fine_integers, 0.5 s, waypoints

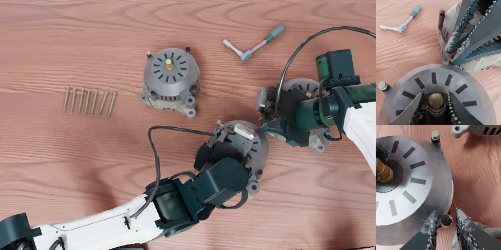R 293 -94 141, 9 69 -72, 99 -15 -2, 18. L 242 -38 161, 76 -41 -51, -48 -88 -1, 13. Camera -3 1 921, 35 8 -93, 5 -100 -7
29326,-9414,14146,-19119,-16387,-7593,1774,24166,-3767,16117,24619,-6305,14074,1282

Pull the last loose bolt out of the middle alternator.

29325,-9392,14171,-19105,-16256,-7690,368,23947,-3998,16124,24642,-6354,14033,0
